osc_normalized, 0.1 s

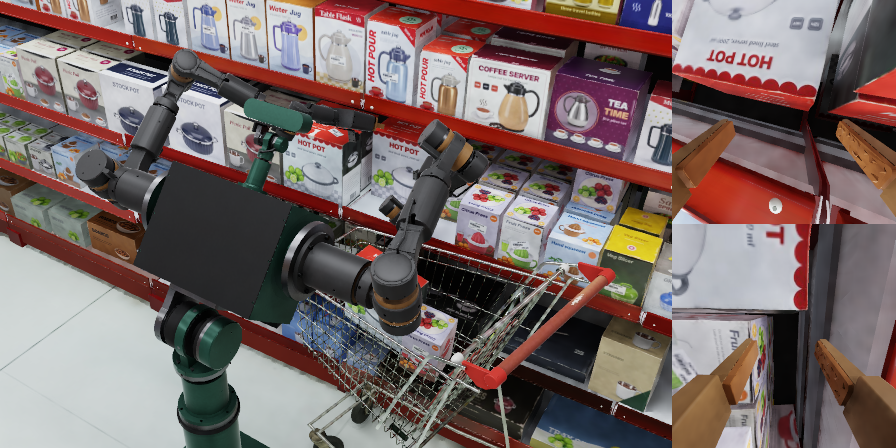R 817 -152 205, 97 22 5, -5 0 100, 40. L 822 75 269, 85 -27 -45, 18 96 -23, 72. Base. Head 0 30. Camera -827 -906 1237, 69 46 -56, 55 -83 0

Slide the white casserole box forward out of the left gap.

[0.036, 0.010, 0.006, 0.000, 0.000, 0.000, 0.15, 0.024, -0.003, -0.009, 0.000, 0.000, 0.000, -0.99, 0.000, 0.000, 0.000, 0.000, 0.000]
